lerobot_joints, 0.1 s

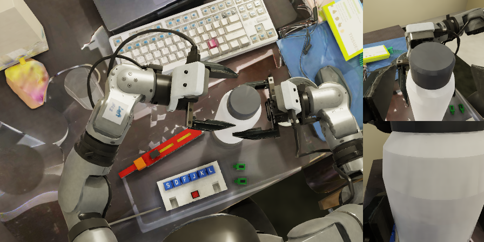R joints -16 -46 6 12 48 -7 80, 251 -124 173, 17 99 -2, 99 -17 -2, 72. L joints -76 24 -36 17 -39 31 -71, 260 -107 260, -36 -90 -26, -93 37 2, 79. Camera 108 26 984, 19 -6 -98, -30 -95 0
{"right_j1.pos": -16.3, "right_j2.pos": -45.8, "right_j3.pos": 6.3, "right_j4.pos": 12.1, "right_j5.pos": 48.2, "right_j6.pos": -7.1, "right_j7.pos": 80.2, "right_grip.pos": 91, "left_j1.pos": -76.3, "left_j2.pos": 24.2, "left_j3.pos": -36.4, "left_j4.pos": 17.4, "left_j5.pos": -38.8, "left_j6.pos": 30.7, "left_j7.pos": -70.7, "left_grip.pos": 99}

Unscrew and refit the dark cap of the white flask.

{"right_j1.pos": -16.3, "right_j2.pos": -45.8, "right_j3.pos": 6.3, "right_j4.pos": 12.1, "right_j5.pos": 48.2, "right_j6.pos": -7.1, "right_j7.pos": 80.2, "right_grip.pos": 75, "left_j1.pos": -77.2, "left_j2.pos": 21.2, "left_j3.pos": -37.8, "left_j4.pos": 21.8, "left_j5.pos": -37.4, "left_j6.pos": 27.6, "left_j7.pos": -72.4, "left_grip.pos": 100}
